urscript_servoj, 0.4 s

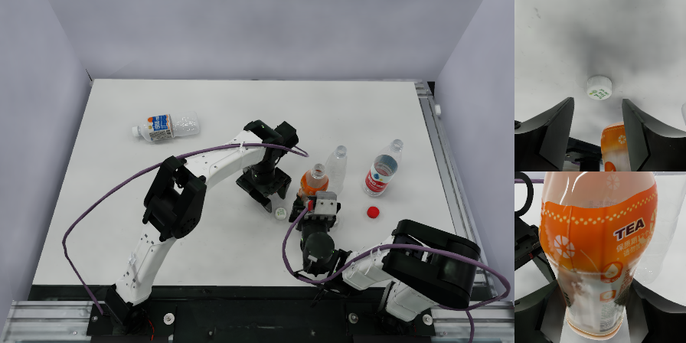R joints 63 90 14 73 64 4, 268 -122 122, 100 -3 -2, -3 -100 -4, 54. L joints -44 132 113 -72 2 -91, 295 -34 50, -3 -2 -100, 73 -68 -1, 50. Camera -157 9 958, 51 0 -86, 0 -100 0
servoj([1.1022, 1.5652, 0.2451, 1.2819, 1.1137, 0.0690]) # right
rq_move(106) # right
servoj([-0.7666, 2.3040, 1.9789, -1.2490, 0.0323, -1.5837]) # left
rq_move(114) # left

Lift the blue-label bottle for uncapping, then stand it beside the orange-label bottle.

servoj([0.9855, 1.7840, 0.5278, 1.2516, 0.9718, 0.0131]) # right
rq_move(218) # right
servoj([-0.6244, 2.2145, 1.9977, -1.3235, -0.0084, -1.5314]) # left
rq_move(117) # left
